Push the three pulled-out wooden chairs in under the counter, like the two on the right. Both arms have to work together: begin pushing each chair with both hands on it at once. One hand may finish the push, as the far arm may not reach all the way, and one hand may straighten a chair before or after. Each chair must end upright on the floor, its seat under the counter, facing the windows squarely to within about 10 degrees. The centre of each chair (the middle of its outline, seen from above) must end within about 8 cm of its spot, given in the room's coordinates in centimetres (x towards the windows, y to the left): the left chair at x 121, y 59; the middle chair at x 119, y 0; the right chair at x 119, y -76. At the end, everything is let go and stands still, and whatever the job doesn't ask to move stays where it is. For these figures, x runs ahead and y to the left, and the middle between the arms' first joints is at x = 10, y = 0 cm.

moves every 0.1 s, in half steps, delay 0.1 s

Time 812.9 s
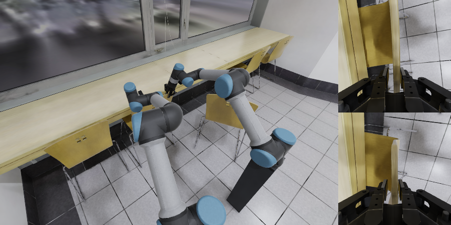C543 R499719543470595505568526431020 L440721499502595530548525416020

R492504501 L488504506
R492504501 L488504506
R492504501 L489504505
R492504501 L489504505
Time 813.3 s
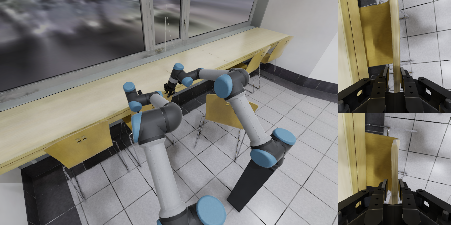C543 R498719544470595505568526431020 L439721499502595530548525416020

R492504501 L489504505
R492504501 L489504505
R494504501 L490506503
R496504499 L492506504
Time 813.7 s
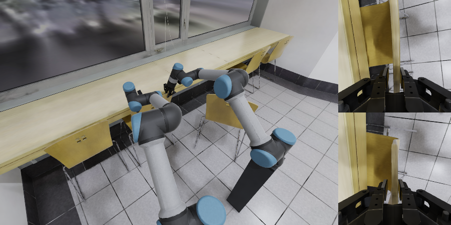C543 R497718544470595505568526431020 L438721500502595530548525416020

R496504499 L493506503
R497504498 L494504501
R497504498 L494504501
R498504499 L494504501
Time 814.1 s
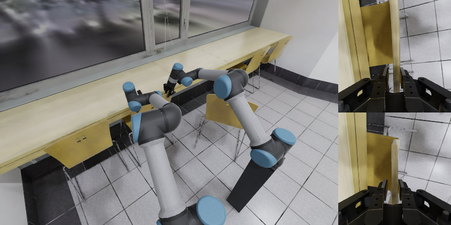C543 R497719544470595505568525431020 L438721500502595530548525416020

L494504501
L496504499
L497504500
R504496495500502500540 L501498496500502500540
R506490492501502498540 L503494492500502500540
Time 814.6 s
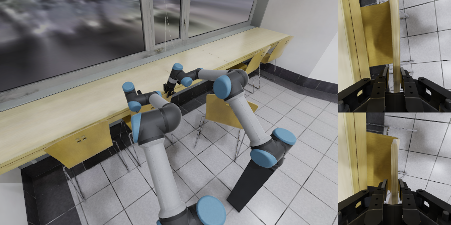C543 R497719544470595505568525431020 L437721500502595530548525416020

R511456491501500498540 L509460491500502500540
R513422492503500500540 L511426491500500500539
R525392493502500501527 L521396491500500500525
R533374492502500501512 L531376491500500500511
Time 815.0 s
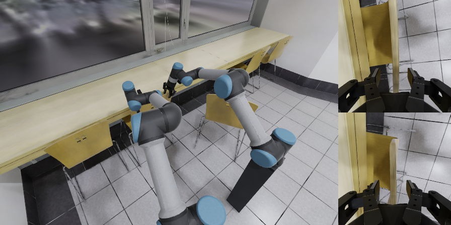C543 R497716543470595505568525431054 L438718499502595530547525416055

R551364490 L550364489
R565358488 L561358487
R584356486 L581356484
R598356484 L594356479
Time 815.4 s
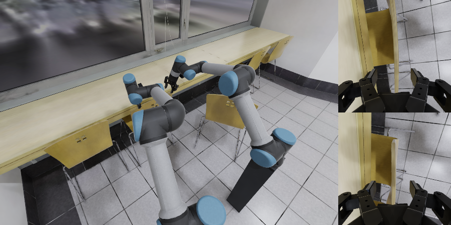C543 R502701542470595505568526431060 L443703498502596530548525416060

R616356480 L614358476
R596388483 L591390479
R606388480 L602392478
R579420486 L574422482
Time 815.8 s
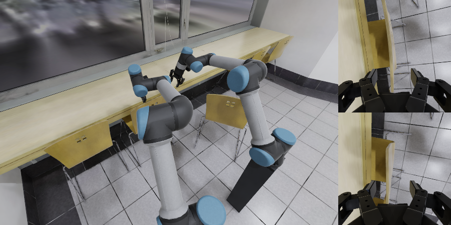C543 R513685540470595505568526431060 L454687496502595530547525416060

R559444490 L555444485
R538464495 L534466490
R523480499 L519480494
R513488499 L511490495
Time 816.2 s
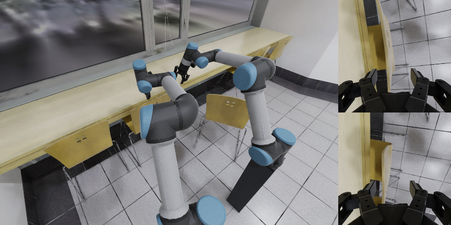C543 R521677538470595506568526431060 L461680495502595530547525416060

R504496501 L507492497
L504496498
R494504501 L502496497
R494506501 L501498498
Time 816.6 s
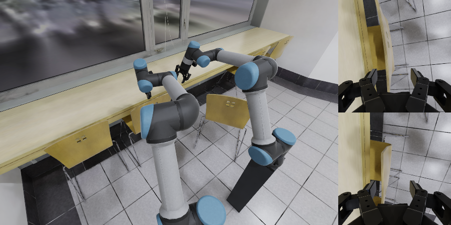C543 R523676538470595506568526431060 L462679494502595530547525416060

R494506501
R494506501
R494504501
R494504501
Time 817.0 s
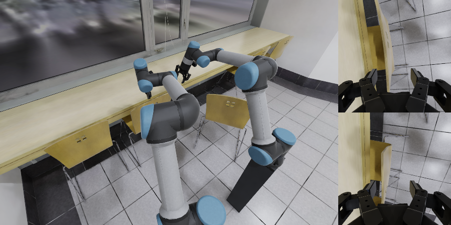C543 R522676538469595506568526431060 L462679494502595530547525416060

R496502499
hold
hold
hold
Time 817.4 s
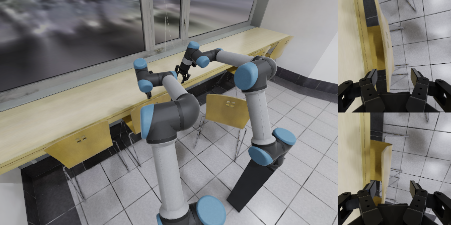C543 R522677538469595506568526431060 L462679494502595530547525416060

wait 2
R514500505500502500500
R544500517499508502500
R591504534499516502500
R652506553498528503500
R714508563496538505500
R771514562495550506500
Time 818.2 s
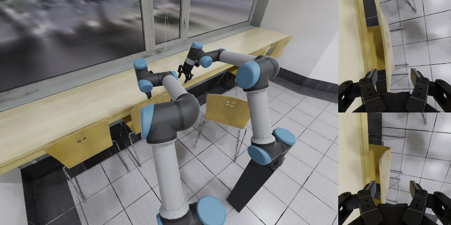C543 R531677541469595507563526427060 L462679494502595530547525416060

R725512547495540506500
R757518533497548508500
R786524514496554509500
R733520505497544508500
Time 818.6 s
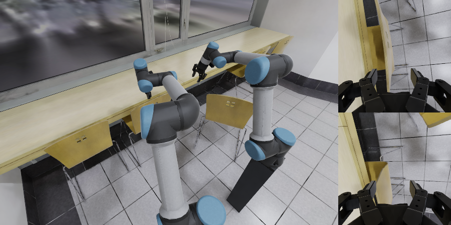C543 R560679548469594511548526416060 L462679494502595530547525416060

R765528484499552509500
R784538458499558509500
R728532460499548509500
R747542434499554509500
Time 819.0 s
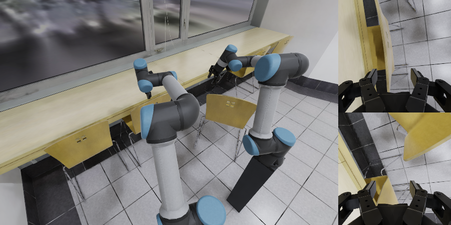C543 R592683547468593517529526408060 L462679494502595530547525416060

R750550409500558510500
R697540422500546507500
R700548400500552510500
R689554385500554510500
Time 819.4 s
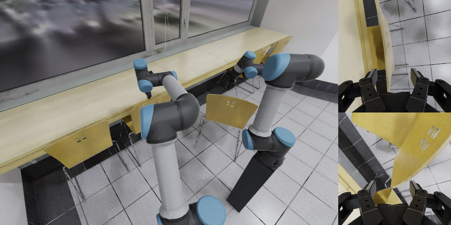C543 R617688540469592522509526404060 L462679494502595530547525416060

R684562368500556510500
R668564362500556510500
R640562367501552508500
R607554385503544507500
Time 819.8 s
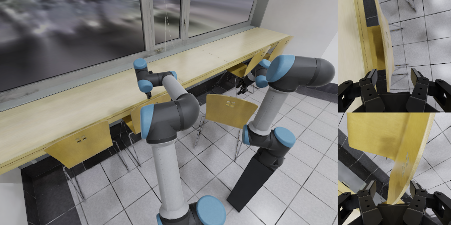C543 R642695525472591530484526405060 L462679494502595530547525416060

R575540413501532506500
R545526444502522504500
R525516466500512503500
R513508482502506501500
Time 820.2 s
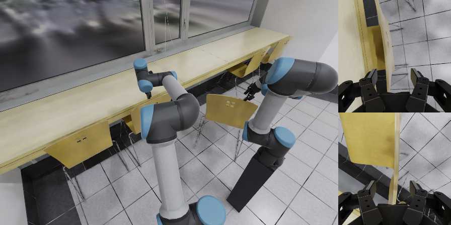C543 R652701514474590534470526408060 L462679494502595530547525416060

R507504490
R504502495
R502500497
hold
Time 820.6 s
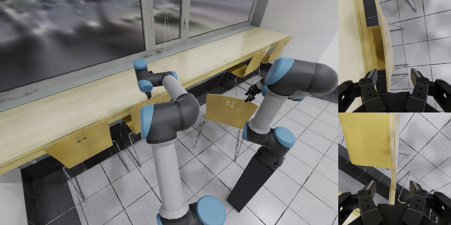C543 R653701512475590535468526409060 L462679494502595530547525416060

L515504513499504502500
L563514550497514508500
L634528601496530516500
L724544654496548526500
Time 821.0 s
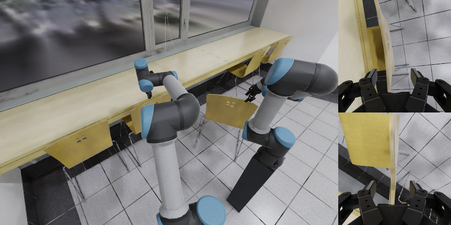C543 R654701512475590535468526409060 L464679496502596529545525415060

L701540635495544524500
L773552658495556531500
L714540617496542522500
L791552633498556530500
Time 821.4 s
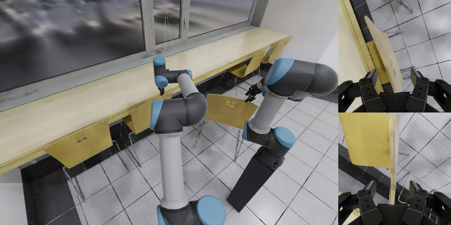C543 R654701512475590535468526409060 L489684513497596528526527407060

L731540597498544523500
L814554608499556532500
L748542577500544524500
L822554579499556532500
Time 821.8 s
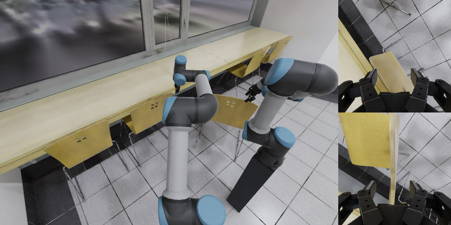C543 R654701512475590535468526409060 L521689527493596528503528404060

L751542555500542524500
L809552547502552528500
L737540530501538523500
L772544519504544525500
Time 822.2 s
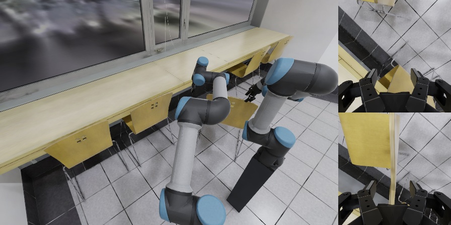C543 R654701512475590535468526409060 L550694535488595530484528405060

L705534510503534520500
L714534501503534520500
L678530495503528517500
L631522496502520511500
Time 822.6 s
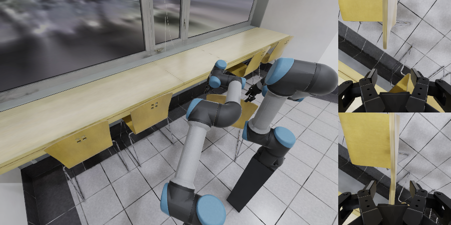C543 R654701512475590535468526409060 L582699537485593534464527411060

L585516495501514508500
L547510497501508506500
L524506498
L513504499
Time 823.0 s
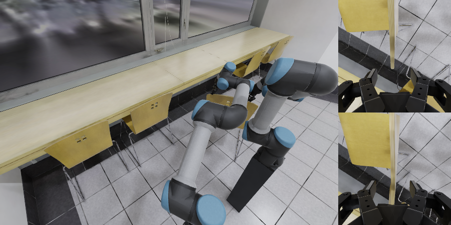C543 R654701512475590535468526409060 L594701537484592536457526413060

L508502499
L506502499
hold
hold
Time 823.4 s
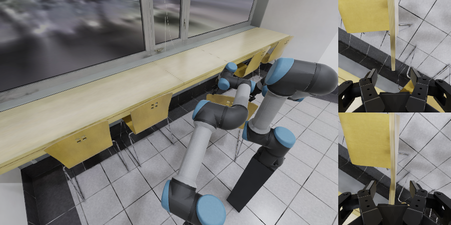C543 R654701512475590535468526409060 L595701537483592536456526414060

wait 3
R500510503 L498512503
R501518506 L497522508
R500526507 L497534510
R499534509499502502500 L497540515
R499536509 L497544518
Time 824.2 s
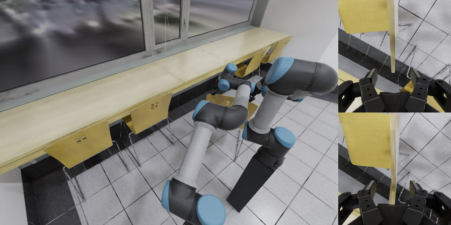C543 R654702513475590535468526409060 L596703537483592536456525414060

R497538510 L497546518
R497540510 L497546518
R499534509 L497538515
R499534509500500500480 L497538515500500497480
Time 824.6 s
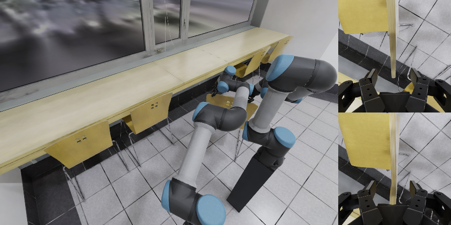C543 R654706514474590535467526409060 L596709539483592536456525414060

R500534507500500500480 L498540513500500497480
R497536508500500500480 L497542515500500497480
R497538508 L497544515
R497540508498500499493 L497546515500500500495
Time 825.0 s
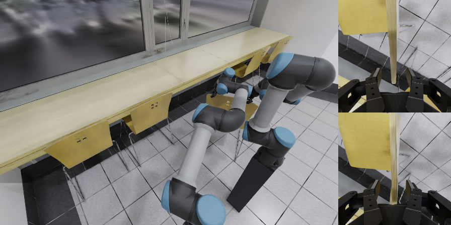C543 R654711515474590535467526409044 L596714541483592535456525414043

R497538508 L497544515
R498528506498500499480 L496534509500498500482
R498520506500500500480 L494524505500498497482
R496512505500498500480 L490514503500498497482
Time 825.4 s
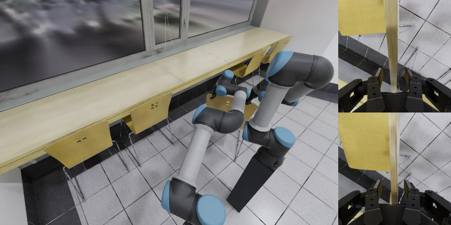C543 R653715517475590535467526409040 L596719542483592535456525414040

R495506506 L488508499
R494502508498498499493 L486508495498498496500
R495500511 L483506493497498493500
R492498514500498497500 L481502492496498492500
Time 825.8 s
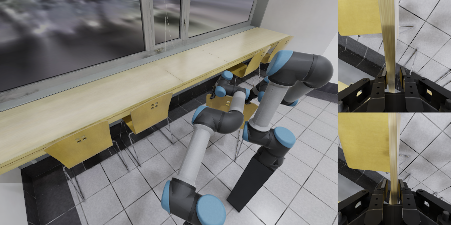C543 R653716517475590534467526409020 L595721542484592535457525413022

R493496517500496497500 L480498493497498490500
R491496516501496496500 L477498494495498489500
R489496515499496494500 L475500494494498488500
R484496516499494494500 L469502492493496485500
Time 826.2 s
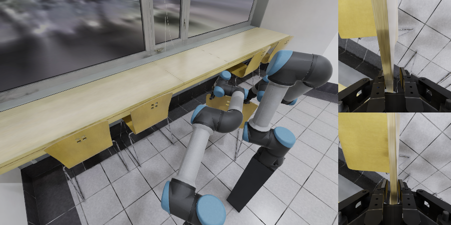C543 R652716518475591534469525408020 L594721541487593534458526413022

R481496516497492493500 L464502491492496484500
R477496518499492492500 L460504491491494481500
R477498518499490492500 L457504491490494480500
R477498518499490492500 L457504488491492479500
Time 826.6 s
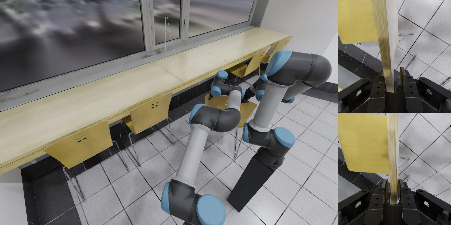C543 R650716520477592532472525407020 L592722541492595531460526412022

R477498518499490492500 L457504488489492477500
R479498519499490492500 L459504485489490477500
R480498518499488492500 L459504485489490477500
R483496517500488490500 L461504482491490479500
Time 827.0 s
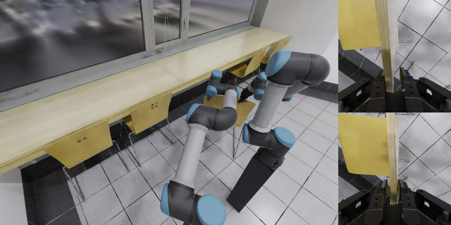C543 R648716522479593530476525406020 L589722540501596528465526410022

R484496518498486489500 L462504480491490479500
R487496518498486489500 L465504477491488479500
R488498516498486489500 L469504475492488480500
R493498517500486490500 L473502473492488480500
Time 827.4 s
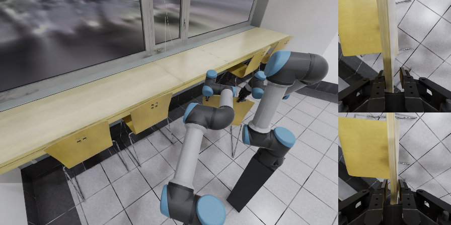C543 R645716524481594528483525405020 L585723538510597524471526408022

R496498516500484490500 L475502472492486480500
R499498514500484490500 L482502470492486480500
R504498515500482490500 L486502468492486480500
R508498516500482490500 L493502465494484481500
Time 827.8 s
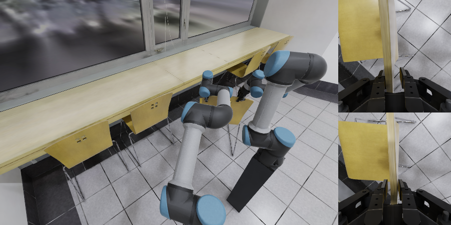C543 R644716525484595527490525404020 L584723535517596523478526406022

R513496517501482491500 L499500464494484481500
R522496518501480491500 L509500464497482480500
R528496520501480491500 L517500463497482480500
R534496522503480490500 L524500463497482480500
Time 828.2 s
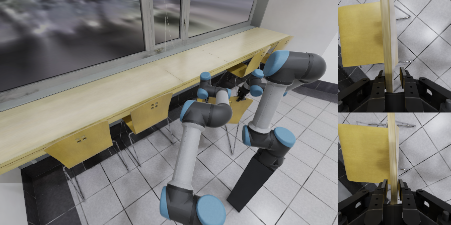C543 R645716526485596525497525403020 L584723532522595522485526405022

R538496525503480490500 L529500464497482480500
R541496525503480490500 L533500465497482480500
R541496532503482490500 L534498473497484483500
R540496536501484491500 L534498483497486483500
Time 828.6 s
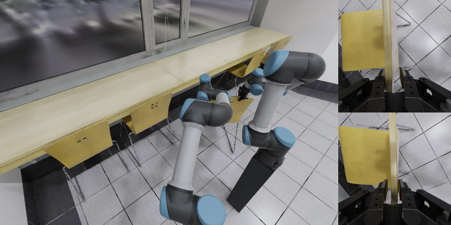C543 R649716528487596524508525403020 L587724528529593524496526404022

R538496542503486492500 L536498491498486486500
R536494546503486492500 L536498499498488486500
R535494547503486492500 L536498501499488487500
R535494547503486492500 L535500503499488487500
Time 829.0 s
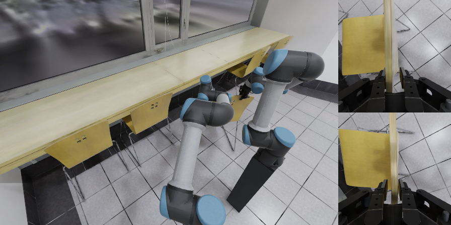C543 R653716532488597523515525404020 L591723527533591526503526403022

R535494547503486492500 L536500504499488487500
R528494540505490494500 L529502501498492489500
R522494541505492494500 L523502509500492490500
R517494544505494494500 L518502516500494490500
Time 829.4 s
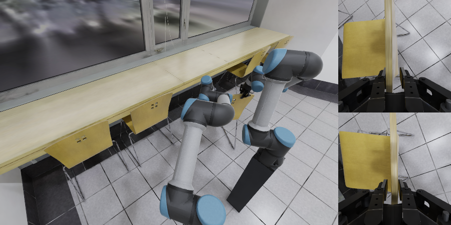C543 R656716537490597523521524405020 L595723528536589527509526404022

R513494551505494494500 L514502522501496488500
R510494554505494494500 L512502528501496488500
R506494556505494494500 L509500531501496488500
R503494557505494494500 L505500534501496488500
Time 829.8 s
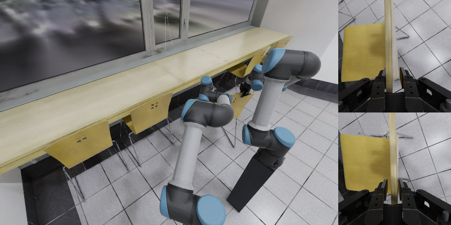C543 R658716541492597523523525406020 L597723530539588528512526404022

R503494557505494494500 L504500535501494488500
R502494556505494494500 L503500534501494488500
R500494554503494492500 L501500536501494488500
R496494554503494492500 L499498536501496488500
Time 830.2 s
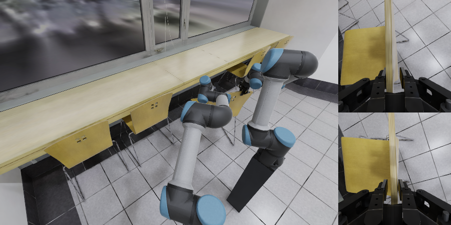C543 R659716547494597524526525407020 L598723534542586530515526404022

R493496554503494492500 L492490531500496493538
R491496553505494494500 L487484528501496496538
R489496553505496494500 L482476524500496497538
R489496553505496494500 L480472520500494497538
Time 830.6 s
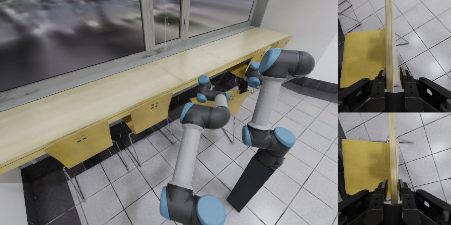C543 R658716554497597525529525408020 L598722538545584531518526405030

R487496555505496494500 L477470518500494497523
R487496555505496494500 L477468518501494498509
R487496555505496494500 L474468518
R487496552505496494500 L476470520500494500500
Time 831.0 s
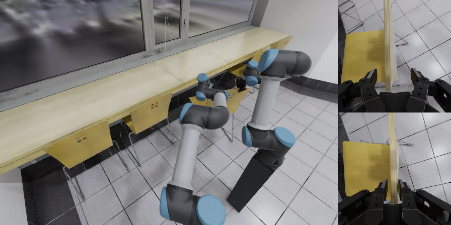C543 R657716559499597526531525408020 L595719540545584532520525405060

R485496551505496494500 L474470518
R485496551505496494500 L474470518
R484496553505496494500 L474468518500494500500
R484496553505496494500 L473468517
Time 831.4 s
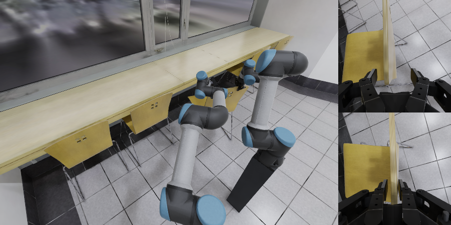C543 R656716565501596527533525409020 L593715542544584533522525406060

R484496553502498494500 L473468517
R483496552502498494500 L472468519500494500500
R481496553502498494500 L472468519
R483496552504498495500 L472470519
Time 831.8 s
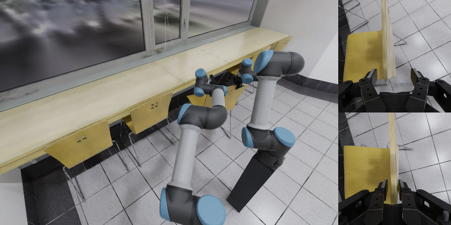C543 R655716571504596528535525410020 L590711544543584534523526406060

R481496550505496494500 L474470508
R481496550505496494500 L476470495
R481498550505496494500 L478470486
R481496550505496494500 L478466479
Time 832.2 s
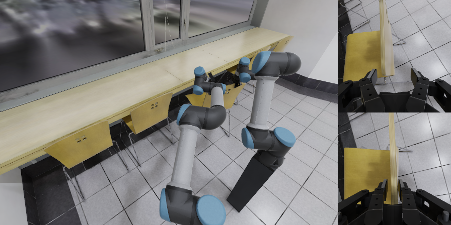C543 R653715576506596529536525410020 L588708546543584534524525406060

R480498552504496495500 L479462475
R480496552504498495500 L480460473
R480498552504498495500 L480460473
R481496550504498495500 L480460473
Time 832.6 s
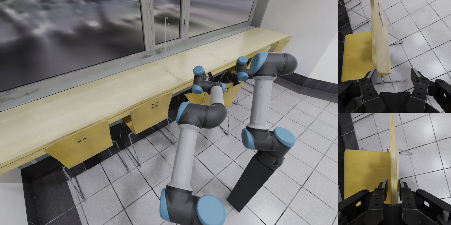C543 R651715582508595530538525411020 L586705543543584534524525406060

R481498550505496494500 L480460473
R481496550505496494500 L480458473
R481496550505496494500 L478458472
R481496550504496495500 L479458470
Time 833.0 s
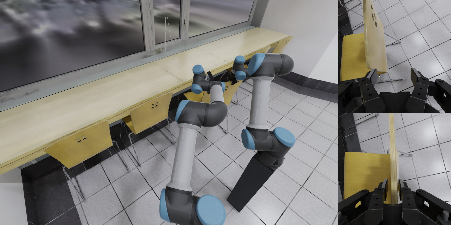C543 R650715588511594532539525412020 L584702540543584534524525406060

R480496552504496495500 L479458470
R480498552504496495500 L479458470
R478498551504496495500 L481458472
R479498549504496495500 L480460473
